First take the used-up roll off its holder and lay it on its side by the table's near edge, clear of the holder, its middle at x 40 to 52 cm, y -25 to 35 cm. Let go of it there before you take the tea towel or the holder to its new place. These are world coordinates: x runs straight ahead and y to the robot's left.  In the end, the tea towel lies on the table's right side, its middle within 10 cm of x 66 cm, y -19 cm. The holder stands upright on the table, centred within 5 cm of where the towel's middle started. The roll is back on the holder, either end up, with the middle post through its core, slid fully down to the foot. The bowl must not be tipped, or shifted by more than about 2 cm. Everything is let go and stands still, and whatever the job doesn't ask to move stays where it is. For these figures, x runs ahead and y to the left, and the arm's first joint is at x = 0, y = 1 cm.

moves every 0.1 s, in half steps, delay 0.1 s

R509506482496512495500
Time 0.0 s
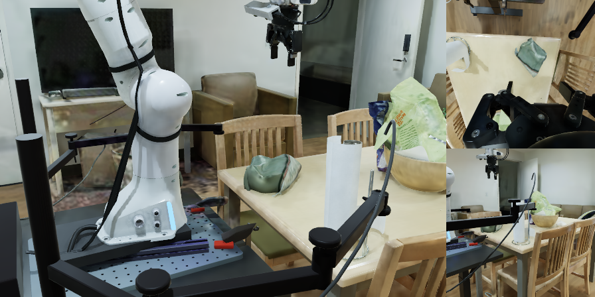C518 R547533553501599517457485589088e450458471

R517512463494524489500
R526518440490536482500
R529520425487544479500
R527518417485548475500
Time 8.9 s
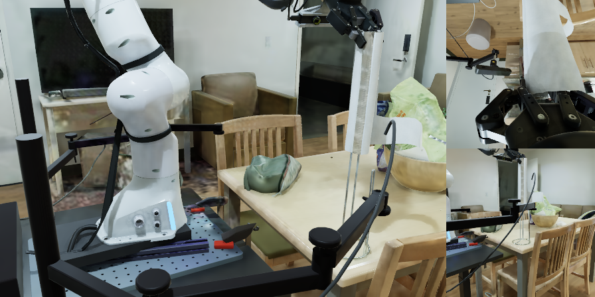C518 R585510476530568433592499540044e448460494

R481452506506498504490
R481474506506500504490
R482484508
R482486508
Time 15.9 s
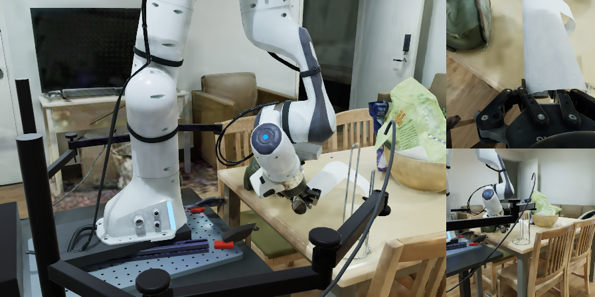C518 R559625506538572559584501445044e503468480

R505550502
R505542502
R505536502
R503532503
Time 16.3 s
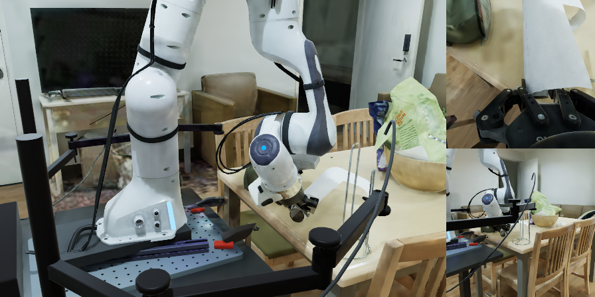C518 R559630506537572558584501445044e509471481

R503532503
R503530503
R503530503502504499490
R503526503
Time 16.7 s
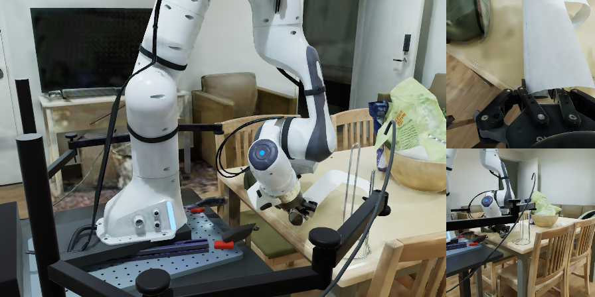C518 R558633507538572558584501445044e511473481

R503520503
R505516502
R506512504
R508510504
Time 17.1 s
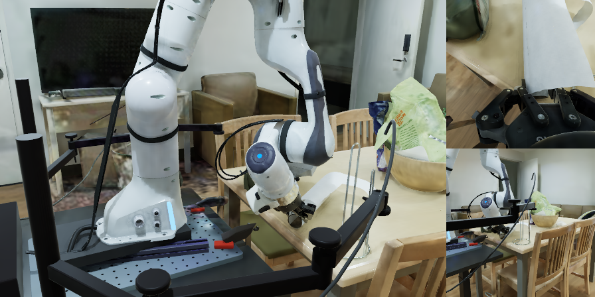C518 R558634506539572558583500444044e513474482

R506510504
R503510503
R503510501
R500506500
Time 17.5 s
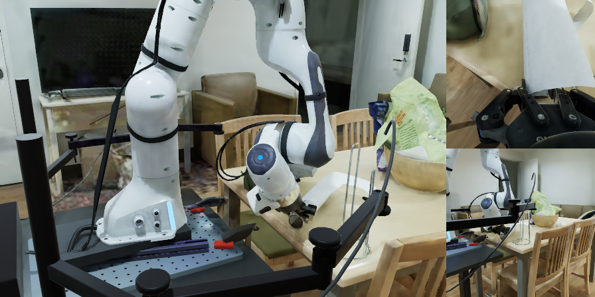C518 R558635507539571558583501444044e513475482

R500502500
hold
hold
R496502501500500500527
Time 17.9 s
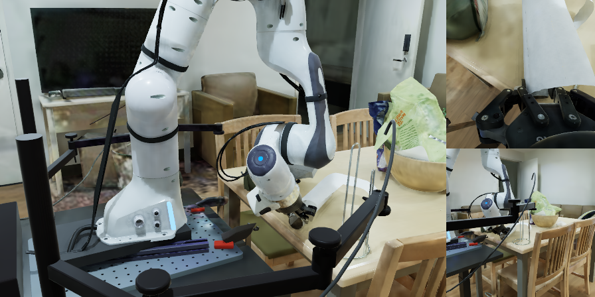C518 R558635507539571558583501444044e514475482

R493502504500500500527
R489502506500500500540
R486500509500498500538
R489468512500498500529
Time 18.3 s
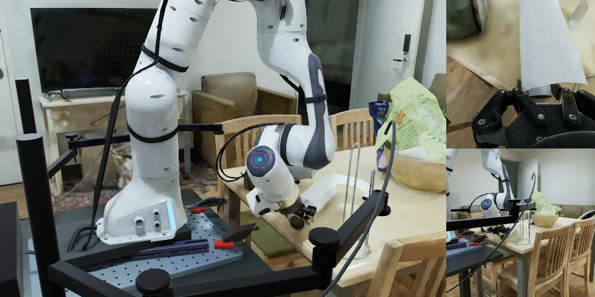C518 R558636507539571558583501444067e514475482

R492434513500498500521
R496388518500498500512
R494348521
R510334541494488500500
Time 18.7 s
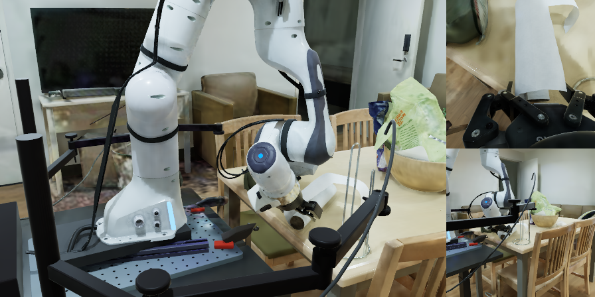C518 R560629508539571559583501444088e508471482

R525336561490480497500
R536374574487474494500
R539418577487472494500
R544456572485472494500
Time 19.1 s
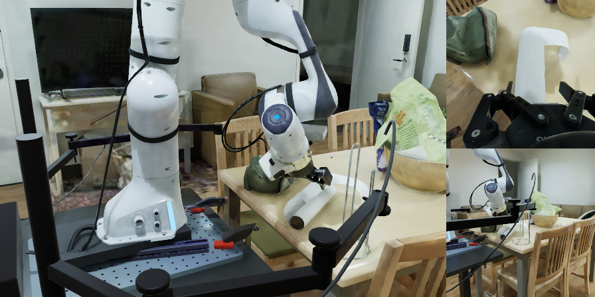C518 R567610519535571561589496454088e493463483

R533482548487480498500
R538494548484476497500
R542498555482470496500
R540500556484472495500
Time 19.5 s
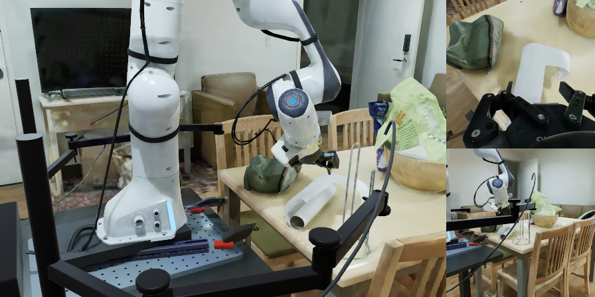C518 R573607529529573562594489468088e493463485

R536500562480466492500
R526502563478462491500
R510500560475456489500
R500498557475454488500
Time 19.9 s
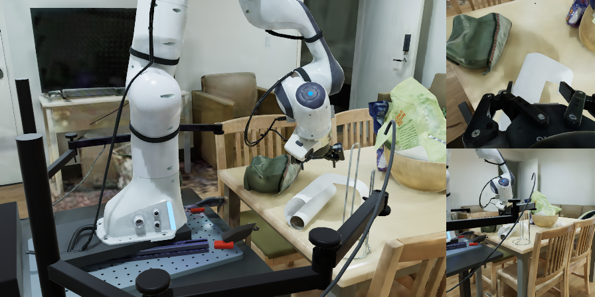C518 R576607537522576561598483486088e496465488

R485498548475454488500
R474496543476454485500
R463496534476454485500
R455494530475452483500
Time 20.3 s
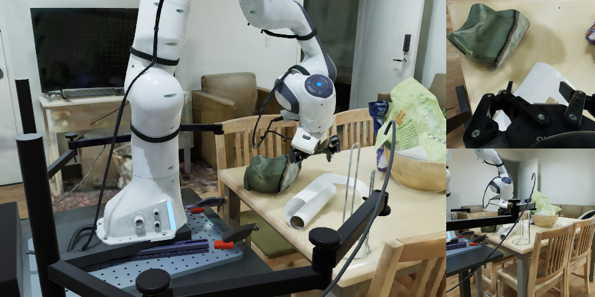C518 R572608544512581558597478512088e496466491

R450494526476452481500
R442492522476450481500
R437490519476450481500
R436486518476448479500
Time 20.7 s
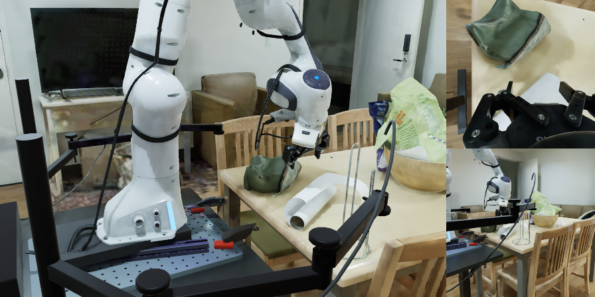C518 R565610549504586551589474537088e495465493

R436480518478448478500
R436478516478448478500
R436476516478448478500
R436476516478450478500
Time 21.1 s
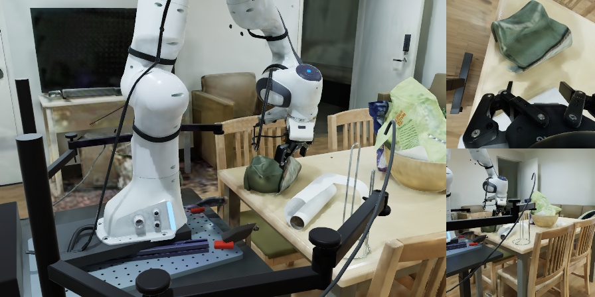C518 R556611553498590543574473562088e492465495

R436476516480450477500
R436476518480452477500
R438476517480452477500
R439476519480454477500
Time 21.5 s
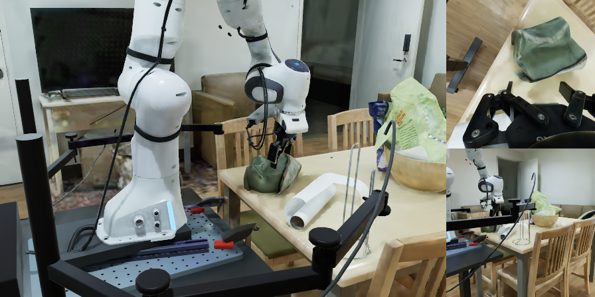C518 R547611557495594533552475581088e488464497

R439476519480454479500
R439474521482454479500
R441474520482452479500
R442474522483452476500
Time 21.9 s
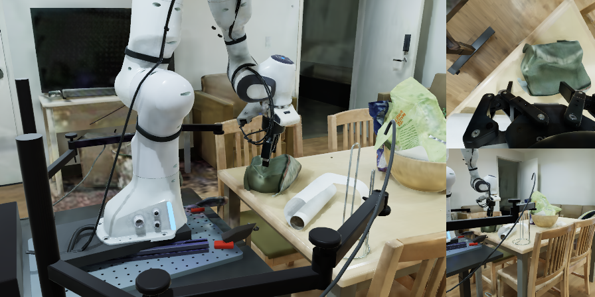C518 R538612560494597522528481594088e485463498

R442476522483452476500
R441476525484452478500
R443476524486454477500
R446474523487458479500
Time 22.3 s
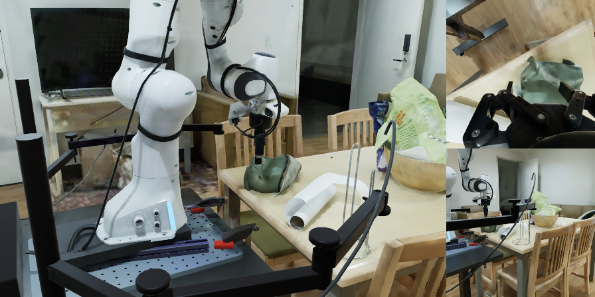C518 R530612564498599511502489599088e482462498

R459474516490468484500
R464474512493472486500
R471474508494476487500
R473474507494478487500
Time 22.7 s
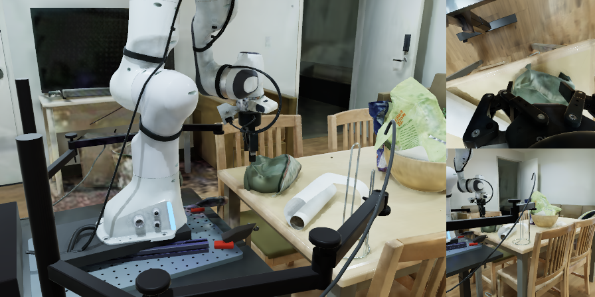C518 R524612567502600506485494599088e481462499

R475474507494480489500
R479474505495486491500
R480472505495488491500
R481472506495486491500
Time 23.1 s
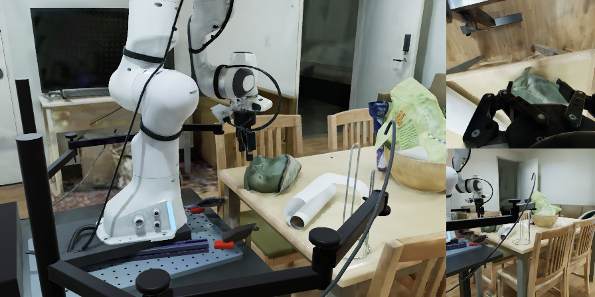C518 R521613568504600503476498597088e480462500

R480472509496486489500
R484472510497488491500
R488472508499492492500
R494472506500496494500
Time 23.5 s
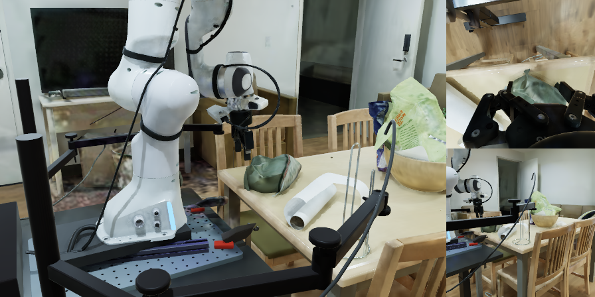C518 R519613568505600501471500596088e479462500

R498472505500498494500
R498472505500498494500
R498472505500498494500
R498474505500498494500
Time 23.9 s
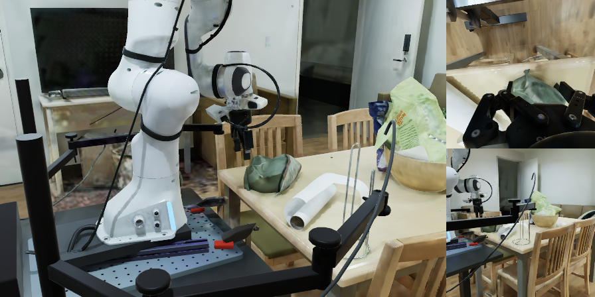C518 R519611568506600501470501595088e478462499

R497482503
R496490499
R497500497
R496506495
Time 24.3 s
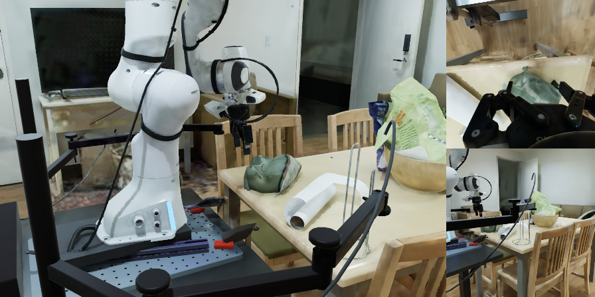C518 R519608569509600501470501595088e477461498

R498506494
R499506496
hold
hold
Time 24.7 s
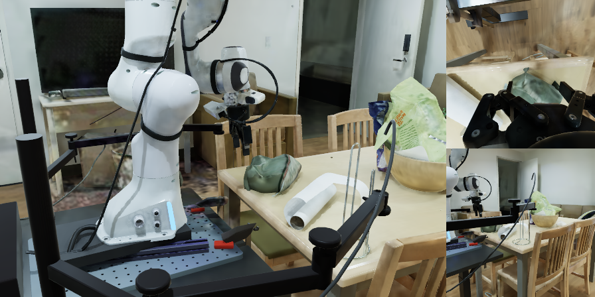C518 R518609568508600501470502595088e476461497

R503502503
R503502503
R503502503
R503502503
R503502503
R503502503
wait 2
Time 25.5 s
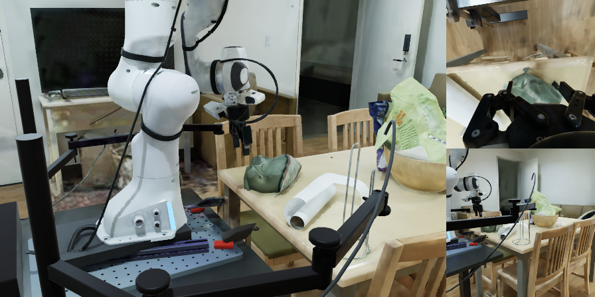C518 R519609569509600501470501595088e477461498

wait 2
R506532500501498502500
R511562502501494502500
R511572502
R511588502
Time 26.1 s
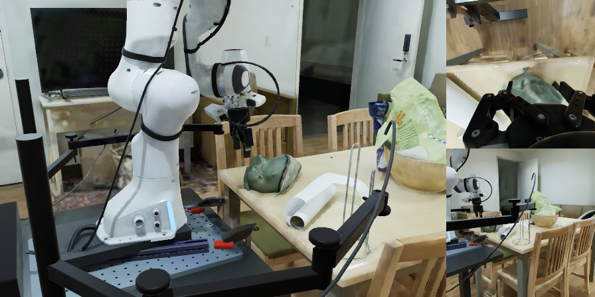C518 R520615568508600502467501594088e481463502

R511596507
R511580513
R515584518
R518588521
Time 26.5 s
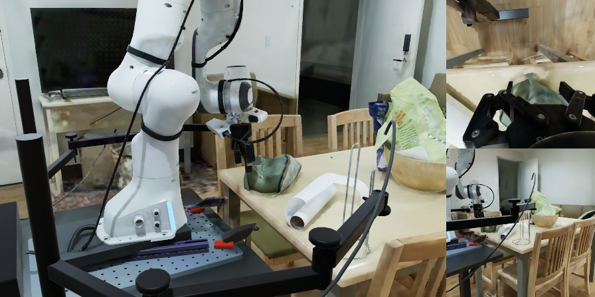C518 R521626567507600502467500594088e488468509

R516570522
R532552527499498498500
R549532532499496498500
R573514541499492496500
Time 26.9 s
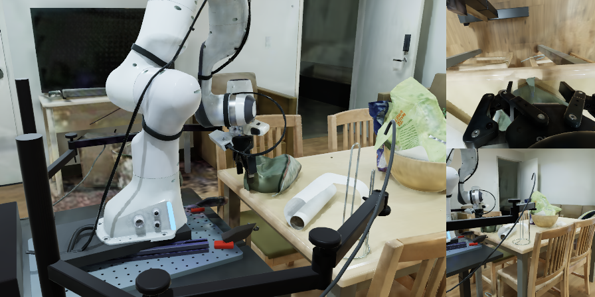C518 R523634569507600502467500594088e494474516

R591506543499486498500
R584504537497486499500
R585504539496484501500
R582506542494482502500
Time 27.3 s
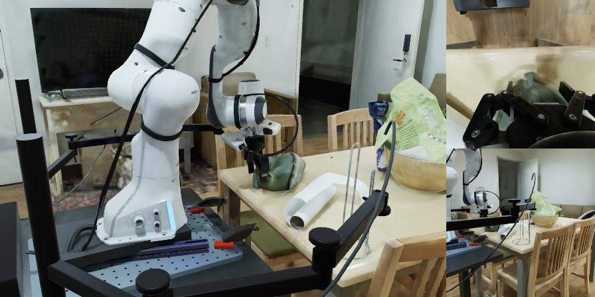C518 R536634574509599504462500593088e499478517

R576506544494482502500
R579506547497482503500
R580508549497482503500
R575508546498484505500
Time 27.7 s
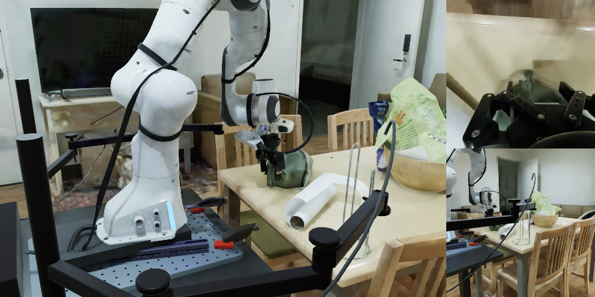C518 R548634579510599504454501589088e505481517

R576508550498484505500
R579508553498484505500
R573506551498484505500
R571508552498484505500
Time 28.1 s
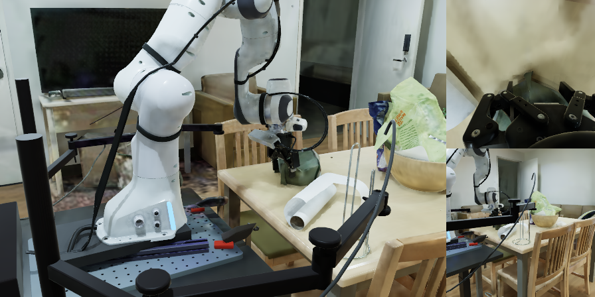C518 R561634584510599505448501585088e511486517

R563508548498486505500
R553508545498488507500
R543506540498488507500
R531506534498490507500
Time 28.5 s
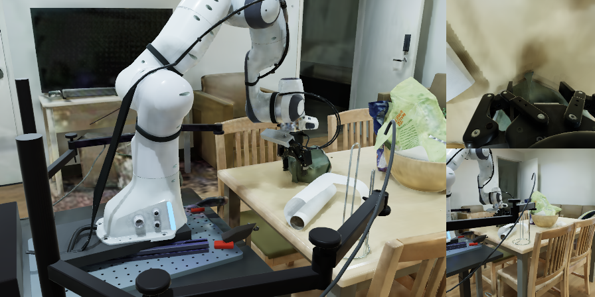C518 R571635589510599505442502582088e515491517

R523504530498492507500
R517504526498494507500
R513502525498494507500
R512502523498494507500
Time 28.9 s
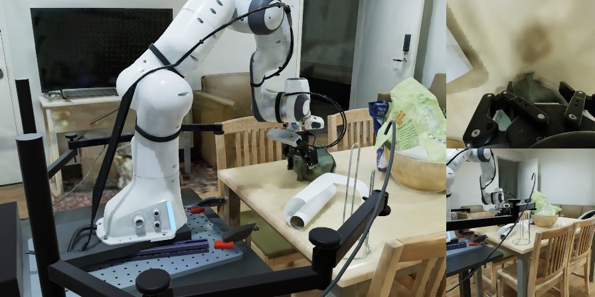C518 R575635591510599505440502580088e517494518

R512502523498494507500
R512502521498496507500
R509502520498496507500
R502502518498496507500
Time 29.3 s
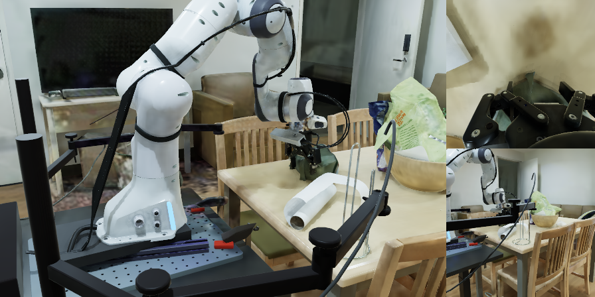C518 R578635592510599504439503579088e518496518

R497502516500496506500
R494500515501498508500
R492500513501498508500
R492500513500498506500
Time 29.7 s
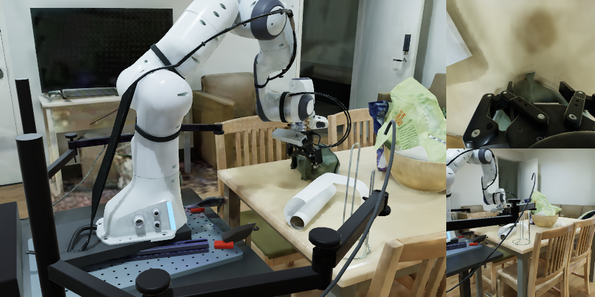C518 R578635593510599505439502579088e519497518

R491500511498498507500
R493500511498498505500
R494500508
R498500505
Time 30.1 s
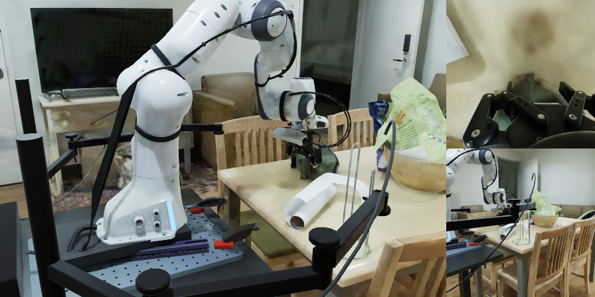C518 R577635594507600504438501578088e519497518

hold
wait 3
R494470496
R489442491
R482400483
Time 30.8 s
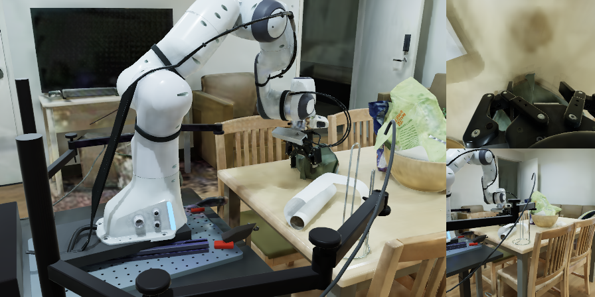C518 R577635595507600504438501578088e518496518

R475362470
R474346437
R476344407498502501500
R479388408498502501462
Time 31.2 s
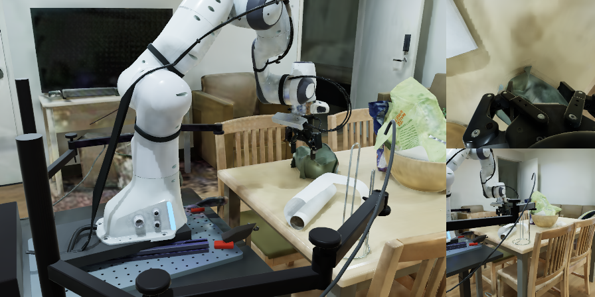C518 R577617593507600505438500578088e514487513

R486404391496502501462
R488414379496502501464
R493408367496502501474
R496398358496502501483
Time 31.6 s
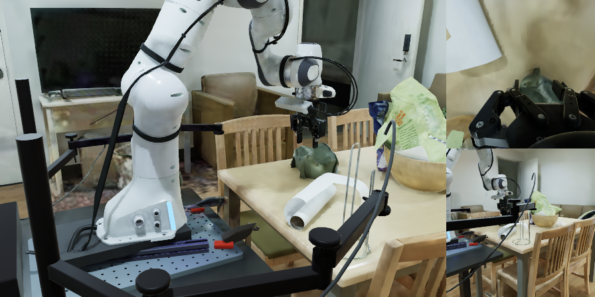C518 R578604580505600504439500579058e507476504

R496392353498502501492
R494390352
R491396351496502499500
R489400350
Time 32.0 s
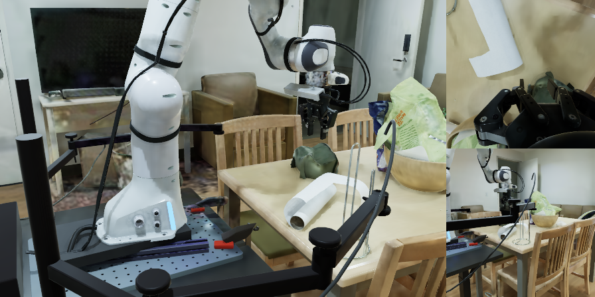C518 R581589562503600504439499579049e498467495

R487416363
R488430373
R489442381497504499500
R487462412
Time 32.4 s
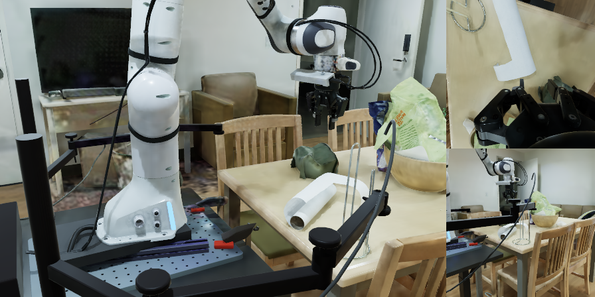C518 R582578545502600503439499579049e488462489

R489466413
R490466408
R492462397495502498500
R491468412
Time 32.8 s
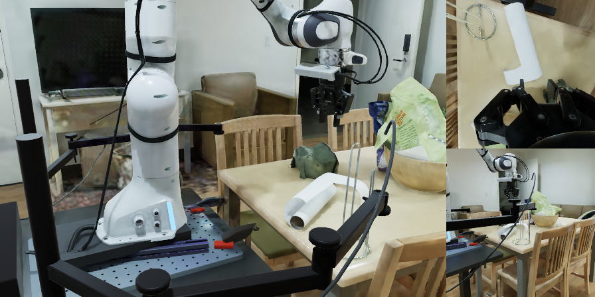C518 R583573533502600502440499580049e483460485

R490468410
R489470406497504499500
R489470394
R489476413
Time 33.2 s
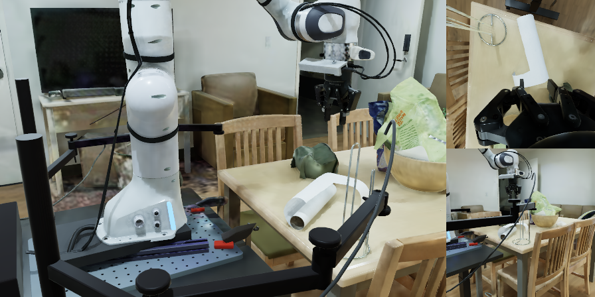C518 R583570524501600501440500580049e479459483

R488478409
R485480408
R485480395497504499500
R485484414
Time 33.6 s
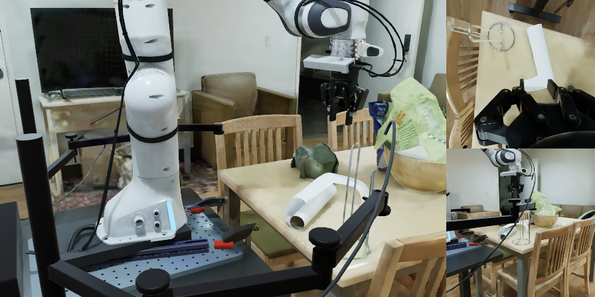C518 R584567512500600501440500580049e476458481

R487484412
R485486408
R486486397
R485488414
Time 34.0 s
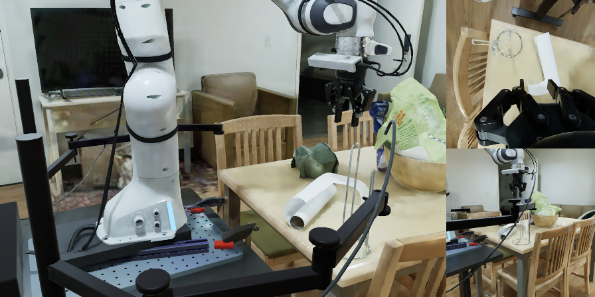C518 R584565501500600501441499581049e474458480

R486486416497504499500
R485488425
R486488427
R486488429
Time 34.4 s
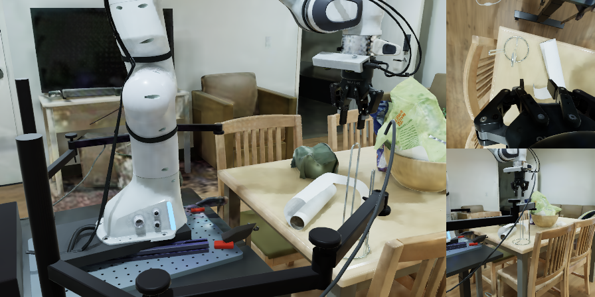C518 R584564491499600501441499581049e473457478

R486490439
R486490448
R486492454495502498500
R485492456495502498500
